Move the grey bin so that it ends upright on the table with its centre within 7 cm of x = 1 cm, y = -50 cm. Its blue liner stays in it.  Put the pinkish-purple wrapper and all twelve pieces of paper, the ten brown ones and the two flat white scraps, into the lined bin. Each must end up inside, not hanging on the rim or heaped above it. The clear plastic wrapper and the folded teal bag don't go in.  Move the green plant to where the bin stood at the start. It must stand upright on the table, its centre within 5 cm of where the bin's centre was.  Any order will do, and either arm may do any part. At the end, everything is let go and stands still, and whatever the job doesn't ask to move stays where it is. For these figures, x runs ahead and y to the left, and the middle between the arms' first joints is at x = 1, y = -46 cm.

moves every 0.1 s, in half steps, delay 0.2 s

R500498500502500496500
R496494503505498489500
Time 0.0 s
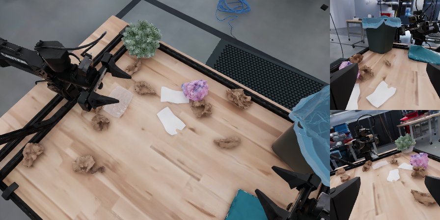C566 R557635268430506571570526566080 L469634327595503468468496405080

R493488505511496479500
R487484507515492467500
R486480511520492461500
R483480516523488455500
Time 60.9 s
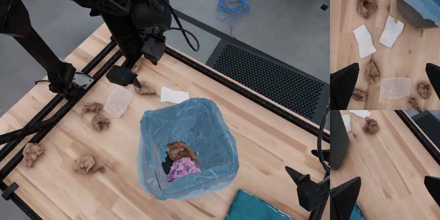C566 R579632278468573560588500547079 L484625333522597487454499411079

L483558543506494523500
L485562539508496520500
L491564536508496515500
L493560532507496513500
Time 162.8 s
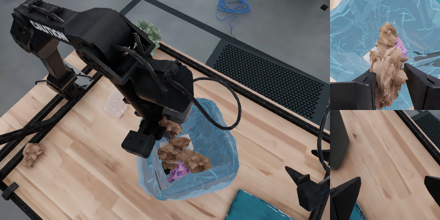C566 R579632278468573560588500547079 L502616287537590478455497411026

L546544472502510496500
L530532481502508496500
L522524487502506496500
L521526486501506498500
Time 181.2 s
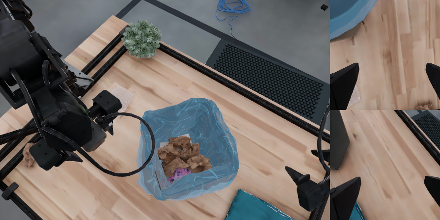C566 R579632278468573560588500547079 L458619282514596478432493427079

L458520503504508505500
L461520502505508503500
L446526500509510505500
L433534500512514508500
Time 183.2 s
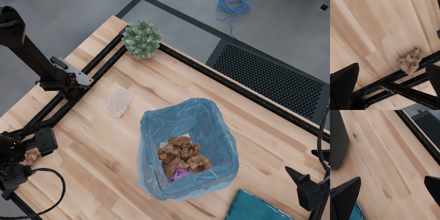C566 R579632278468573560588500547079 L407644282491599509409496459079

L462524501510510507500
L470520501506508505500
L473522500504506506500
L470522501504506506500
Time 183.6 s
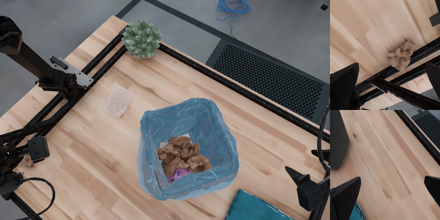C566 R579632278468573560588500547079 L398650282486597518406493466079

L477516502504504506500
L481514502504504505500
L487512500
L488508501504502502500
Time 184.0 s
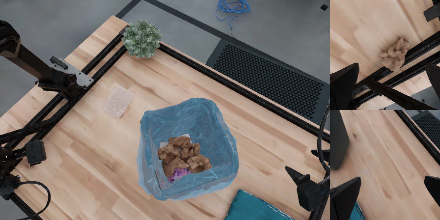C566 R579632278468573560588500547079 L393654282483596521405490469079

L490506502
L491506500501502503500
L491508500
L490508502501502503500
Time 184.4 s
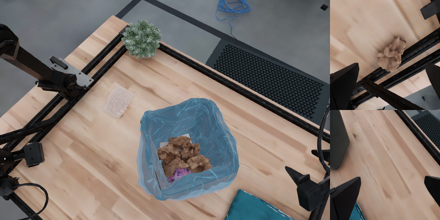C566 R579632278468573560588500547079 L391655282482596523405489471079

L493506501
L496502500
hold
hold
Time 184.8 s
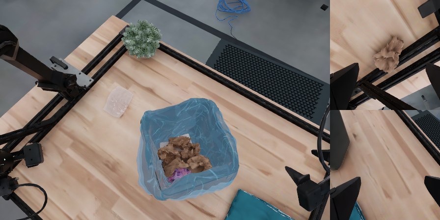C566 R579632278468573560588500547079 L390656282481595523405488471079

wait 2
L495528509502496501500
L489558517502488501500
L486566518500486500500
L490540511500490500500
L492532507
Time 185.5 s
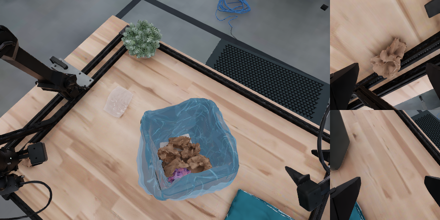C566 R579632278468573560588500547079 L388664285480595523406488467079

L492532507
L492534507
L495526506
L495522504
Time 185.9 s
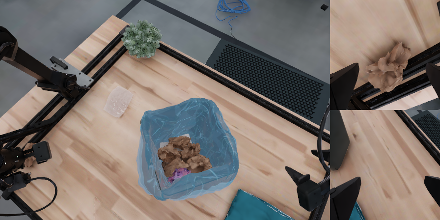C566 R579632278468573560588500547079 L387671286479595522407488464079

L496516503
L496514503
L498512504500498500500
L497510501
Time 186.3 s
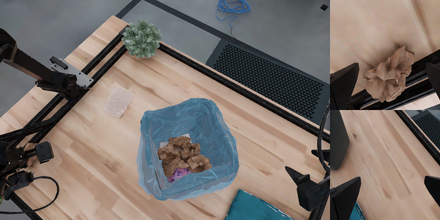C566 R579632278468573560588500547079 L386675287479595522407488464079

L497510501
L496510503
L498508504
hold
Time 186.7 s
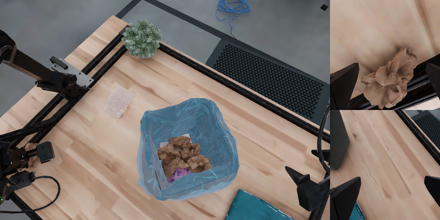C566 R579632278468573560588500547079 L385677288479595522408488464079

hold
hold
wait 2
L500500500500500500460
L500500500500500500460
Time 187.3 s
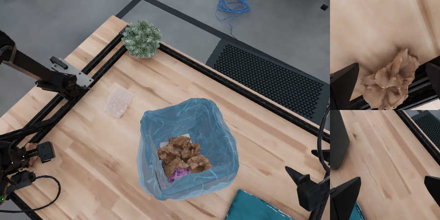C566 R579632278468573560588500547079 L385677288479595522408488463079

L500500500500500500460
L499500502500500500460
L500500500500500500464
L500500500500500500477
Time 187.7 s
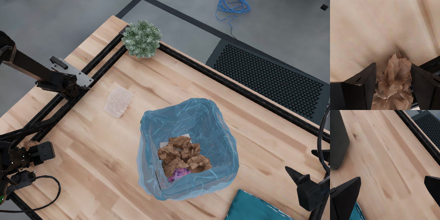C566 R579632278468573560588500547079 L385677288479595522408488463030

L501500498500500500477
L498500499500500500477
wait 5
L516478499498496495508
L532454498496494491500
L553428498492492485500
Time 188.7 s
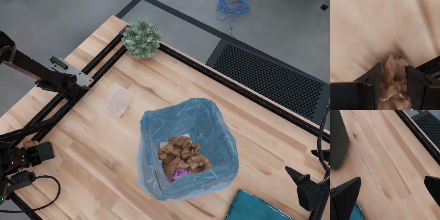C566 R579632278468573560588500547079 L385677288479595522408488463024

L564416497492492480500
L574414495491492478500
L580416498491492478500
L586422499487494478500
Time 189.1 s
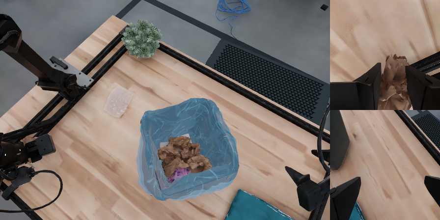C566 R579632278468573560588500547079 L398661287490598516410498457024

L589426501486494479500
L593430502484492478500
L595432503483492480500
L597434504483494480500
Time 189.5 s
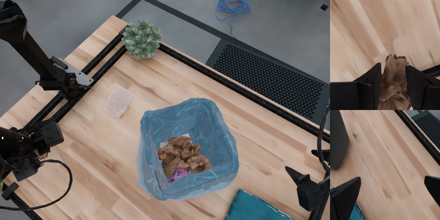C566 R579632278468573560588500547079 L416646286504600506412506453024

L597434504483494480500
L595434503485492481500
L595434503487492482500
L595434503486492484500
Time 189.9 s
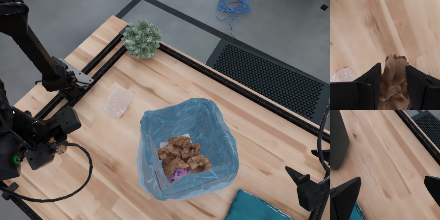C566 R579632278468573560588500547079 L432635286515599496415511448024

L594434501488492485500
L596436502489492486500
L596436502489494486500
L584448502490494488500
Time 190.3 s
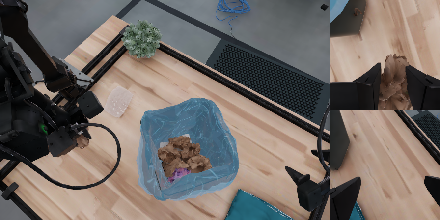C566 R579632278468573560588500547079 L454620286527595488421515441024

L572460500493494492500
L565464500494496495500
L540478500496498495500
L542482501496496495500
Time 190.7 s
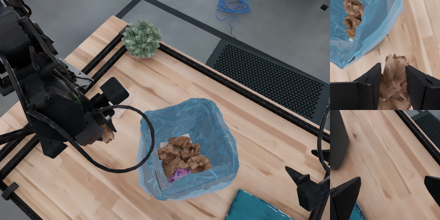C566 R579632278468573560588500547079 L470611286534593484424517437024

L555480499494496495500
L571474502493494492500
L543486499496496495500
L546494499495494497500
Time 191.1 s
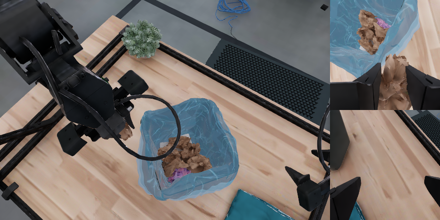C566 R579632278468573560588500547079 L479608287537591482426517434024

L560498497493494496500
L575498498493492496500
L570512495494490499500
L564528492492488503500
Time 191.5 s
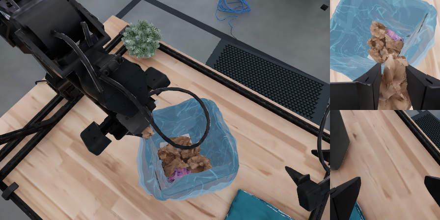C566 R579632278468573560588500547079 L492607286541589479430516430024

L561536491493488505500
L553548489494488508500
L542558488495488509500
L534560486496488512500
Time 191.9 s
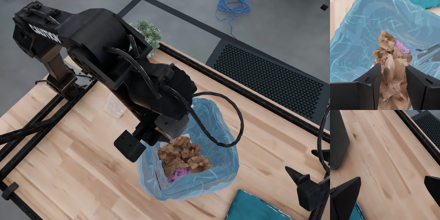C566 R579632278468573560588500547079 L504614285540589479436510424024

L521538490498492508500
L514532494499494506500
L513532496497494505500
L512532495499496506500
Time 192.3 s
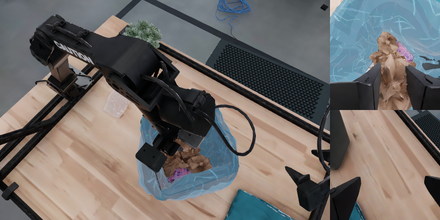C566 R579632278468573560588500547079 L509623283536591480441506420024

L509526496498496504500
L509520496498498504500
L506518496
L505512498499498502500
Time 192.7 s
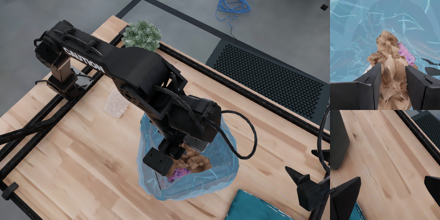C566 R579632278468573560588500547079 L511629282533592480443503418024

L503510499
L504510497499498502500
L504510497
L503510499501498503500
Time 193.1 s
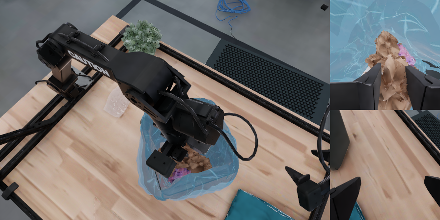C566 R579632278468573560588500547079 L512631281532592480444501417024

L501508498
L501504498
hold
hold
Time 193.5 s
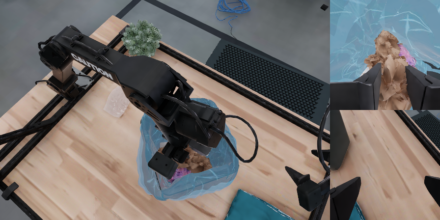C566 R579632278468573560588500547079 L513632281532593480445501417024

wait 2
L500498500500500500540
L500496500500500500540
L499468511502506492540
L497442523504512484525
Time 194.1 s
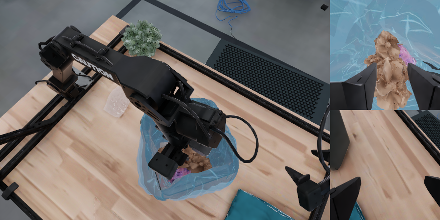C566 R579632278468573560588500547079 L513632281532593480445501417054

L486428549507518486513
L476426569512520490500
L475446575509514496500
L476464569506510496500
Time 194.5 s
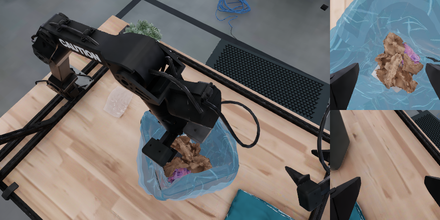C566 R579632278468573560588500547079 L511620290537591481437510423079

L478476565505506498500
L475484566507506499500
L473490567506506501500
L473494567504506500500
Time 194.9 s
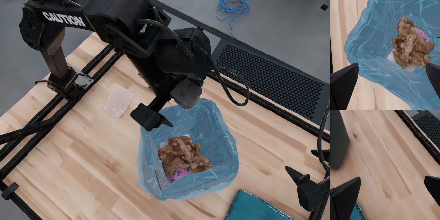C566 R579632278468573560588500547079 L506613304537591483433514427079

L470502568506504501500
L466510566507504504500
L467512564507504504500
L466514563505504503500
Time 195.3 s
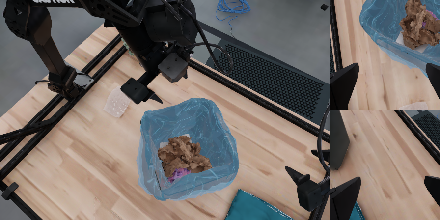C566 R579632278468573560588500547079 L500613318536592485431516430079

L464518562506504505500
L464520562506504505500
L464522562505502507500
L464524562504502509500
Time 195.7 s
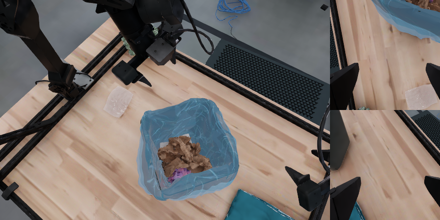C566 R579632278468573560588500547079 L493617331532594488428516432079

L465522561504502509500
L479512537504502505500
L481512537504500506500
L473518549503498508500
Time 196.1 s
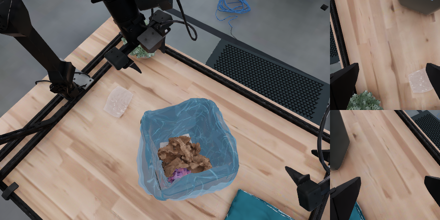C566 R579632278468573560588500547079 L487620341528596490427514433079

L466522566504498509500
L480512539
L483510538500498504500
L476514551501496507500
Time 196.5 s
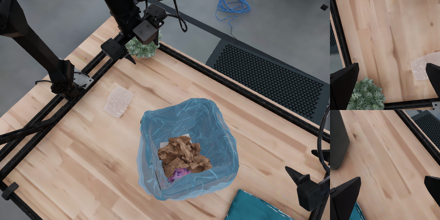C566 R579632278468573560588500547079 L482623352523597493427512433079

L470520568503494508500
L483510538
L485510539500496504500
L479512554500494504500
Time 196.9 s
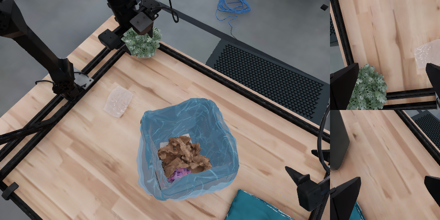C566 R579632278468573560588500547079 L477626362519598494428510431079

L474518570501492507500
L485510539
L485510539500496504500
L478514552500494504500
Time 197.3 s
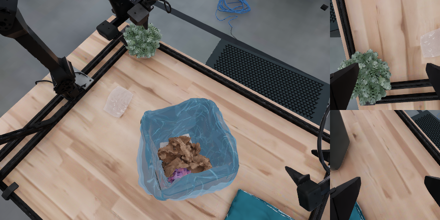C566 R579632278468573560588500547079 L474628371516599495431508428079

L474518568502492505500
L484512541
L484512541502496505500
L478516552501496507500
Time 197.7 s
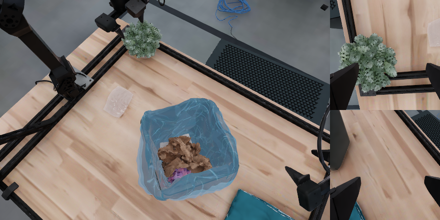C566 R579632278468573560588500547079 L470631381513599496434506425079

L471520566503496508500
L482512540
L485514539502498505500
L480520553501498507500
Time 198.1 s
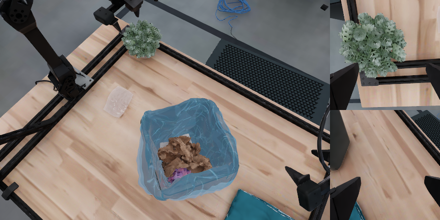C566 R579632278468573560588500547079 L465634392509600498436504424079

L474524561502498510500
L483516538501500507500
L487512529502500505500
L487514529
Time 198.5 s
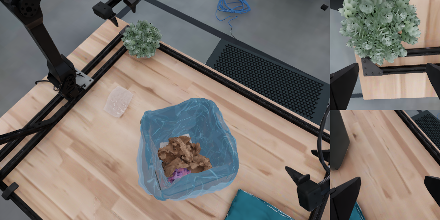C566 R579632278468573560588500547079 L461638401504600498437501423079

L487514529503500504500
L490510524
L493508519503500504500
L494506517
